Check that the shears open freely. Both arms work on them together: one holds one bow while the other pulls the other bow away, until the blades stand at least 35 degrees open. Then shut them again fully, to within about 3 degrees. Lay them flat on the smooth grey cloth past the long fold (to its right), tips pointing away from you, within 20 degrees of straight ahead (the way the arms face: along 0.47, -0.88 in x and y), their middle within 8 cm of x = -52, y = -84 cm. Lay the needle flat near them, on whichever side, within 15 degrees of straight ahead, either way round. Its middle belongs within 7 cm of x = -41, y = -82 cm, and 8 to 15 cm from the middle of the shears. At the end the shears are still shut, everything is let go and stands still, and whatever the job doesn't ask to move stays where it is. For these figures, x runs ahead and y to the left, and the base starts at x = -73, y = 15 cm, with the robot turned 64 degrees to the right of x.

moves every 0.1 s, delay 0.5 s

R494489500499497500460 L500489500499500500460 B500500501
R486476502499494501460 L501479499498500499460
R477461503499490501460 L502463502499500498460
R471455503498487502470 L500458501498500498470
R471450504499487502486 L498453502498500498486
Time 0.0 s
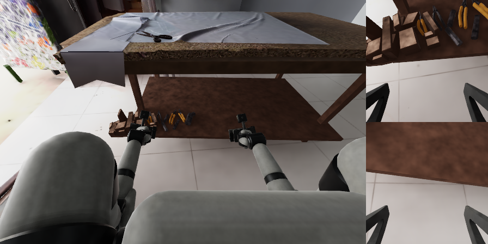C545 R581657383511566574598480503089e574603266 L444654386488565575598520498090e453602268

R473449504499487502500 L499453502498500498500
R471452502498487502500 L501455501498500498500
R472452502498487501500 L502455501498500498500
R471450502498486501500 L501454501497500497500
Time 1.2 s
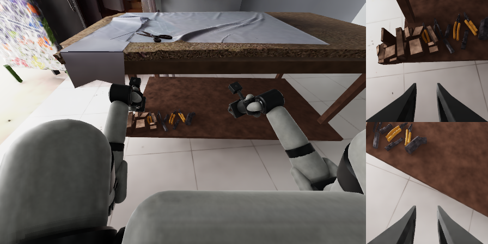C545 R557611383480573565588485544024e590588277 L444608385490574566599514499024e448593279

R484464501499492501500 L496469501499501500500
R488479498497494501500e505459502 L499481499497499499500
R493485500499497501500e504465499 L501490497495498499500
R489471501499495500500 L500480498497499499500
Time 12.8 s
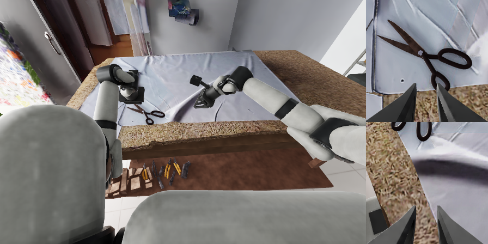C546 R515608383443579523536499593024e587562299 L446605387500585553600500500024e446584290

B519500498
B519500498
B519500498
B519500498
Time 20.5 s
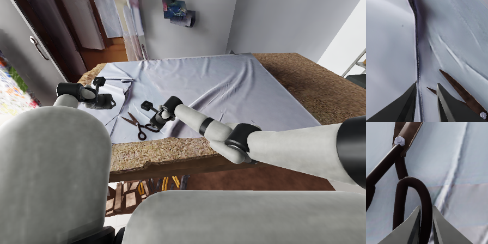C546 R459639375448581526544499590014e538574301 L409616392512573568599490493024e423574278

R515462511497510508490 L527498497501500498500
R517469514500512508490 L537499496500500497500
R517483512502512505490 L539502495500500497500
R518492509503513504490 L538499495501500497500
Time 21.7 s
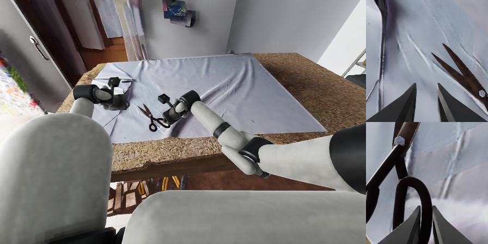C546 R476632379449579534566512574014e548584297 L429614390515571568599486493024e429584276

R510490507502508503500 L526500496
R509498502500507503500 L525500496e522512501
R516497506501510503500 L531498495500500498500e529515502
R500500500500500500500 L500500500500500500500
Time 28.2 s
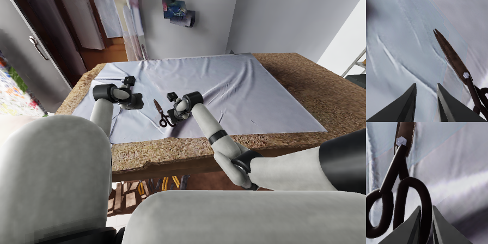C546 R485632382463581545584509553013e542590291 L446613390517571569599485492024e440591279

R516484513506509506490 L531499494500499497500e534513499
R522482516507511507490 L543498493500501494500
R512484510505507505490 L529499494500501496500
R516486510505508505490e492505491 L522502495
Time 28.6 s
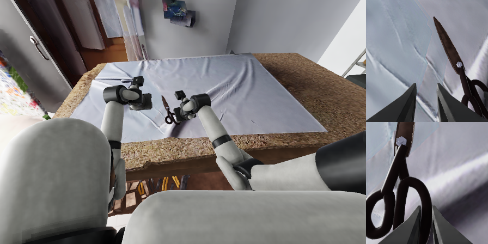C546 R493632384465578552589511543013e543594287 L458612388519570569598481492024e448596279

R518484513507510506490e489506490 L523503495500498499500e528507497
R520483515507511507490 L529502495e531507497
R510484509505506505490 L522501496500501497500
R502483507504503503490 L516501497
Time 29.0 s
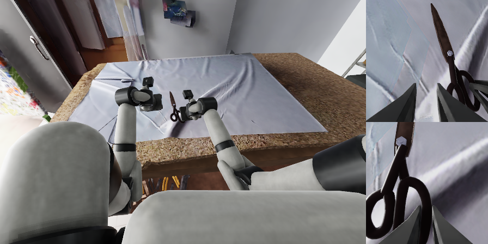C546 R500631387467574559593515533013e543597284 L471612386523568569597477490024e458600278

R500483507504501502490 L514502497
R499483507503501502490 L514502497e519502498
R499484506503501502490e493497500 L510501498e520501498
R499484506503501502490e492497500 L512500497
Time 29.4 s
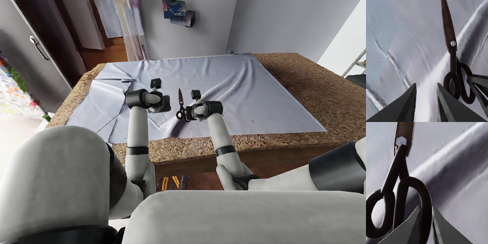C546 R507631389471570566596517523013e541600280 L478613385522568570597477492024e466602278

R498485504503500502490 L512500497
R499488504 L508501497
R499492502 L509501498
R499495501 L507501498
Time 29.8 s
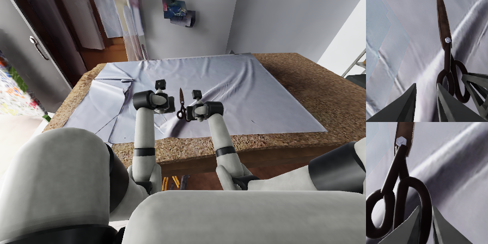C546 R508631390472569567596518521013e540600280 L483614384522568570597477492024e470603277

R500496501 L503501498e510499499
R500498501 Le509499499
R500498500 L503499499
L504499498
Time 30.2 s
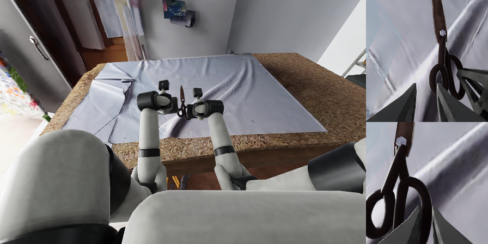C546 R508628391472567568596519521013e539600279 L487614384524568569596475491024e474603276

L503499498
L502499499
hold
hold
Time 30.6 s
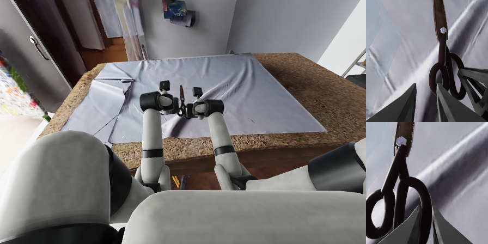C546 R508627391472567569596519521013e539600280 L487615384522568570597477492024e476604276

hold
hold
L504508503500501500500
L509516505501502500500
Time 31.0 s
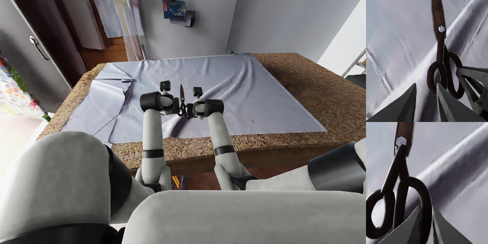C546 R508627391472567569596519521013e539600280 L488615384523568570597476492024e476604276

L509520507
L505519507499502501500
L502514509
L502510511
L501503508501501501486
L500499504501501500486
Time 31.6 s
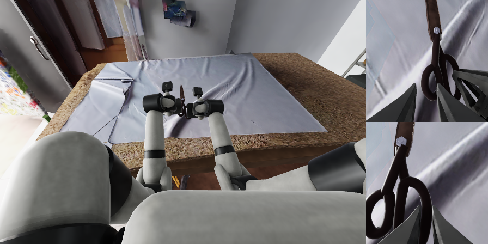C546 R508627391472567569596519521013e539600279 L491617385525567570596474490024e477604276

L499498503501500500493
L500498502
L500498502
L499498502
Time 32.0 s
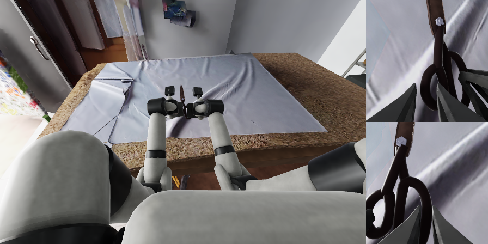C546 R508627391472567569596519521013e539600279 L492623388526568569596475489021e476604276

L500498502501500500505
L500498502
L495497503499507502500
L490496504497514503500
R497499499 L487493505496517504500
R497499499 L487493506496517504500
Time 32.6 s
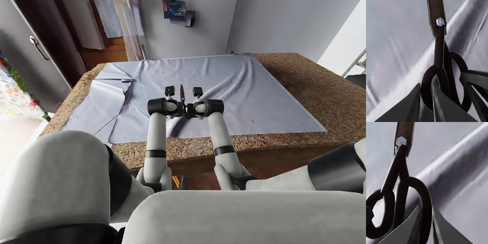C546 R509627391472567569596518521013e539600280 L492624388526567569596475489014e475603277

R497499499 L486493507496517505500
R497499499 L488493506496517505500
R497499500 L489493507496517504500
R498499500 L490493508496517504500
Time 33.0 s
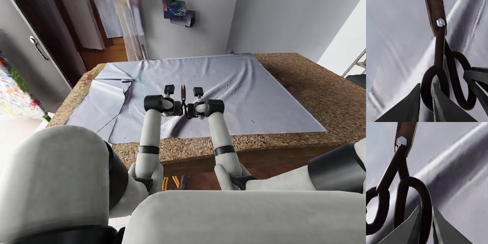C546 R509627391473567569596518520013e539600280 L491623389531569566595477480014e470602279

R498498500 L494495505498510503500
R499497500 L495494505498509503500
R501498501 L497495506498511502500
R500497501 L496493506498511502500
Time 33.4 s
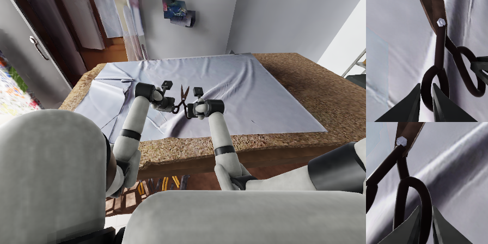C546 R509627391473567569596518521013e539600279 L485622392542575551588480456014e452590288

R500497501 L499493504499506501500
R501497501 L500494504499506501500
R501498501 L500495505498508502500
L500494505498509502500
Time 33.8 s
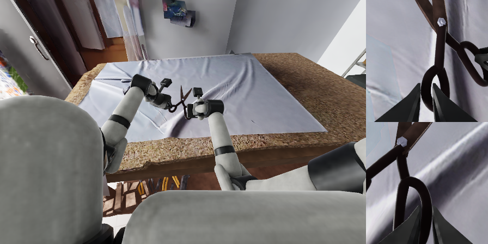C546 R509628391472567569596518521013e539600279 L482621394547579540580482443014e444579293

R501498501 L501494505498508501500
R502499501 L503495503499505500500
R502499501 L505495501
R502499500 L505497500
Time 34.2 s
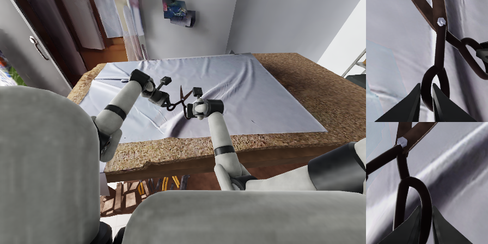C546 R508627391472567569596519521013e539600280 L480620396549581533574482435014e443571297

R502499500 L505497500
R502499500 L504497500
R502499500 L505497500
L505497500
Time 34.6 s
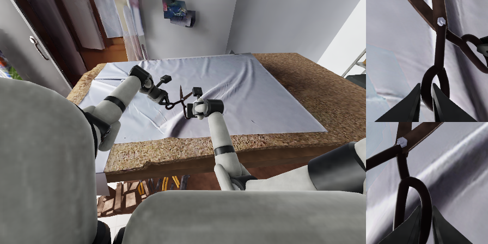C546 R508627391472567569596519521013e539600280 L479620397550582527569481430014e443564300

L504498500
L503498499
L502498499
L502498500
L502498500
L502498499
L502498499
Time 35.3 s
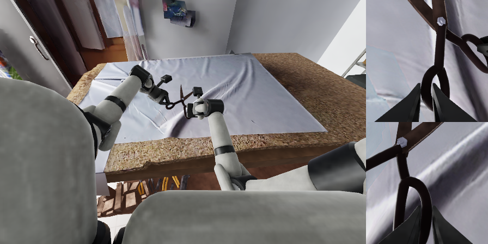C546 R508627391472567569596519521013e539600280 L479619398550582527568482429014e444564300

L502498500
L501498500
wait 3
L503500496501494499500
L506501493503489497500
L508504491504485496500
R498501499 L507506489504482496500
R498501499 L508506490504481496500
L509507490504481496500
L510507491504481496500
L511507491504481496500
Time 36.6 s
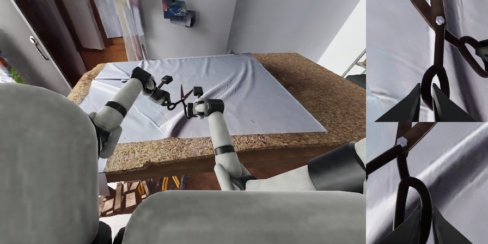C546 R509627392473567569596518521013e539600280 L482620396548581534575482436014e444571297

L511506493503482496500
L509506494503483497500
L507506496503485497500
L506505497503486498500
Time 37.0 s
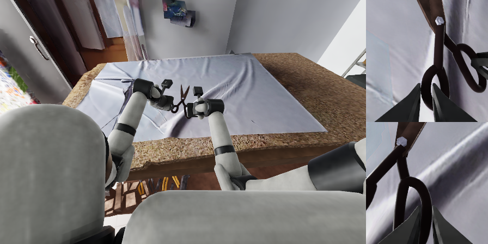C546 R509627392472566569596518521013e539600280 L486621392542575551588481456014e451588288

L503504498502488499500
Re494498499 L503503498501490499500
Re494499499 L500503499501494500514
R499498500 L500502499500498500510
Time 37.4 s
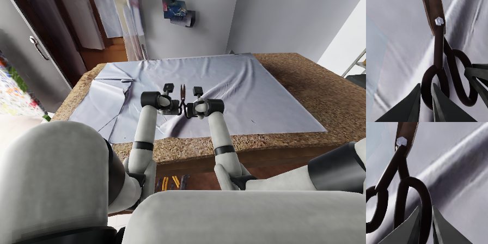C546 R509627392472567569596518521013e539600280 L490622389532570564595477477014e466600281

R501498500 L499502500500499501505
R502496501 L497503500
R502496501 L497503500
R501496501 L497503499
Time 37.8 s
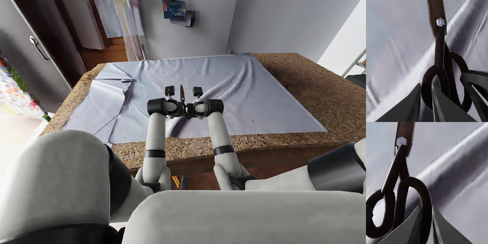C546 R508627391472567569596518521013e538600279 L492624388525567570596475490016e475603276

R501497501 L497503499
R501497501 L497503499
R501497501 L495496493
R500497501 L493489486
R501497501 L482486481499501502500
R501497501 L473488480499502503500
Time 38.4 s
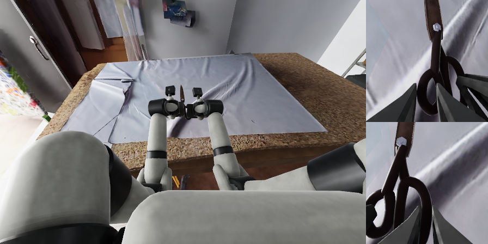C546 R508628391472567569596519521013e537600279 L493623388525566571596474490024e477604276

R501498501 L476495485499502503500
R508498497499500500490 L472502492498502503500
R516498494498500501490 L467505495498504502500
R522499492 L456502497499503504500
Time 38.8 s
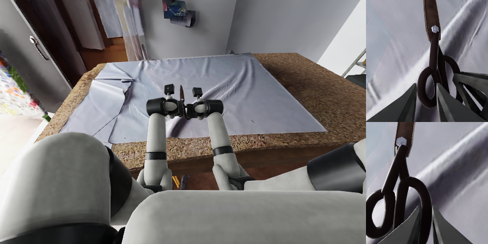C546 R508628391472567569596519521013e537600279 L492619386525565571596474490023e476604275

R527503488497501500490 L458499498500504505500
R529503484496500500490 L461499497500505504500
R533502485496501500490 L459500497500504504500
R533501486496501500490 L458500498500504505500
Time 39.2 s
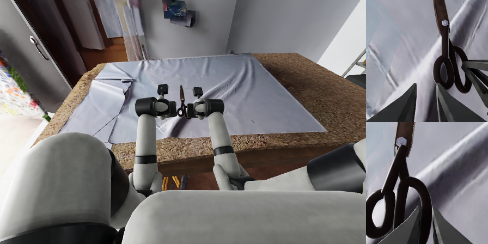C546 R509627390471567568596519521013e538600279 L483617381526567570596476486023e469605272

R531501485496500500490 L460500498499504504500
R532500485497500500490 L457502498499504504500
R532501485497500500490 L458501498499504504500
R533502485496500500490 L458501497499504505500
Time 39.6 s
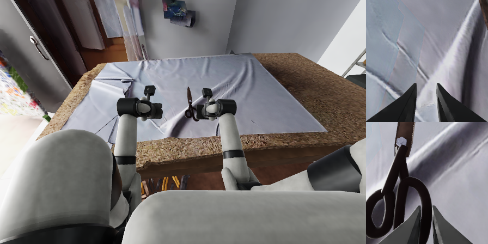C546 R520626386472570566596521520013e543603276 L468618380527568568596480481023e455603271

R533501484496500500490 L458500498500504504500
R533500485496501500490 L457500498499503504500
R532499485497500500490 L457501497499503504500
R532500485496500500490 L459499497500504504500
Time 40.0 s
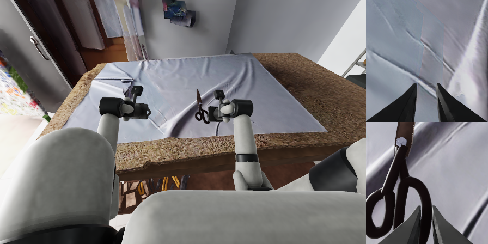C546 R533626380471572563596522518013e550605273 L453619379529569566596485475023e442599268

R533501485496500500490 L457499497499504504500
R534502485496501500490 L457500496498503504500
R532500485497500500490 L457498497499503504500
R526508488497500498490e525497489 L457496498500504504500
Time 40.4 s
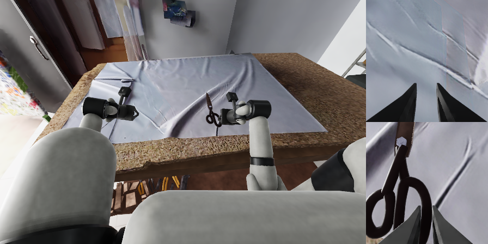C546 R546626374471575560596524516013e558606271 L439620379529571564594489469023e431593266

R519515490497500497490 L455497498500503505500
R518520492498501497490 L455497497500503505500
R514523494498501496490 L460501498500503504500
R508522497499501496490 L464504498499502504500
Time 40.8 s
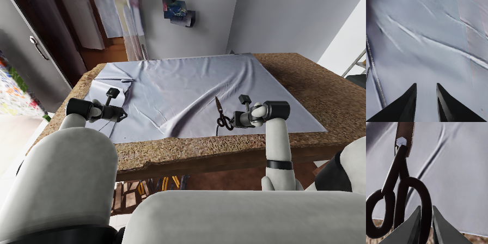C546 R559626369471577556596526514013e567606268 L425622378531572562593492463023e424587264

R504519499499500496490 L471504498499502503500
R502514499499500497490 L480502498
R504510499499501496490 L487504499
R505508499500501495490 L493506500
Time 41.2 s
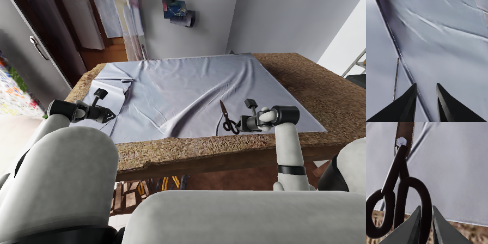C546 R565630365473579555596524514013e573605264 L410623377531573561591496458023e419581264

R503507499500500496490e508497497 L496508499
R503507498499500496490e509496497 L495506499
R505506498499500496490 L496505500
R504504500500500497490 L496505500
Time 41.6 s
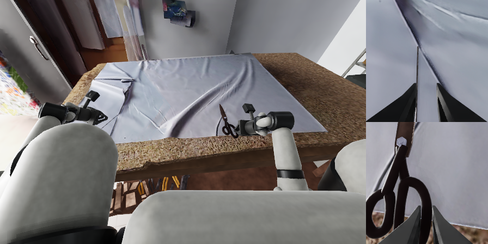C546 R565636365475580555597521514013e573606262 L400625377531574560590499456023e418578266

R502503500500500497490 L496505500
R503504499499501497490 L495504500
R504504499 L495501500
R505504499 L496497500
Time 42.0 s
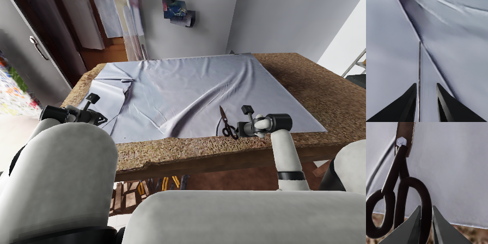C546 R566638365479581555598516514013e575606261 L399629377531575559589499455023e418578266

R504504499 L496496500
R504503499 L496497500
R502501499 L496498500
L497497500
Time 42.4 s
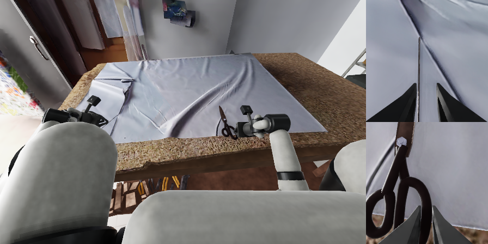C546 R565638365480581555598515514013e575606261 L399632377531575559589498455023e419579267

L497497500
hold
hold
R501500500500500500514 L493508495501499501500
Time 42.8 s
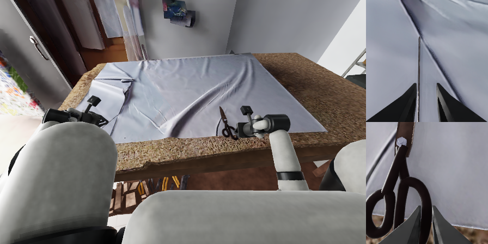C546 R566639365481581555598514514013e575606261 L399632377531575559589498455023e419579267

R501500500500500500512 L487517491
R500499500500500500510 L487520490
L495518492
R501493498 L502509499
R500486499 L502506500
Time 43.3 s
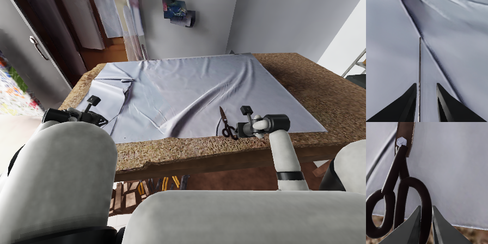C546 R566639365481581555598514514013e575606261 L399631377531574559589499455023e419579267

R503474501 L502505500500500500495
R508466503501499500500e513490510 L503505500500500500495
R516465506502497501500e523485509 L502505499500500500495
R525469507503497500500 L502505498
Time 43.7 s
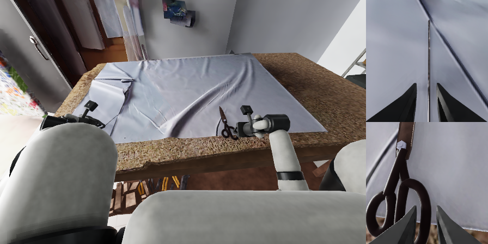C546 R566638365481581556598514514023e575606261 L394637374529575560590501456023e419580266

R527473506502497500500 L502504499
R523474505501496501500 L502504499
R525473506501496501500 L502504498
R528475506501497500500 L502504498
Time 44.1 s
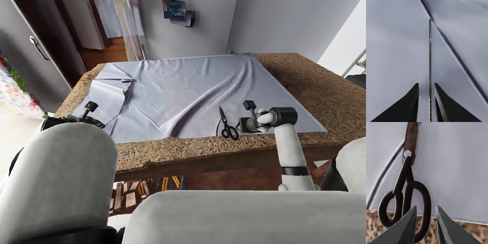C546 R568630366480581555598514515023e578603264 L394638375529574561590501456018e420580267

R516486503 L501503498499500500485
R505494501e510491499 L502504498499500500485
R497499499e505496498 L501503498
R502501499 L500501497
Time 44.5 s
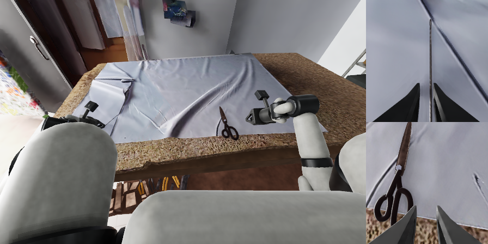C546 R578618368478579557597513520023e588597266 L394638375529574561590501456016e420580267

R501501499 L501500497
L501501498
L500501497
L501501497
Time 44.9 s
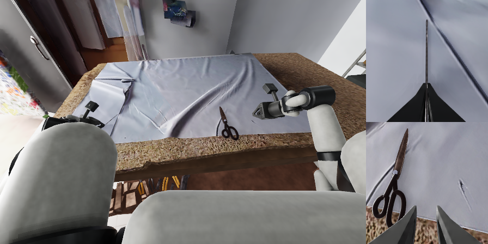C546 R583613370476578558596513523023e594592268 L394638375528574561590502456002e420580267

L501489497
L501480497
L499480500
L497475503
L498472504
L499472505
Re507494498 L499476504
